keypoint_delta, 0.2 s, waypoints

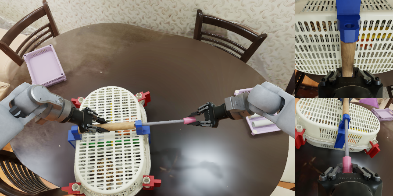R 162 803 396, -65 74 14, -8 -26 96, 24. L -153 804 366, 63 77 6, -9 0 100, 28. Camera 1026, 0 85 53, 100 0 0

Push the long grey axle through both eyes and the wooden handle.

R466499496497493522501505476 L501499500503500472498500528
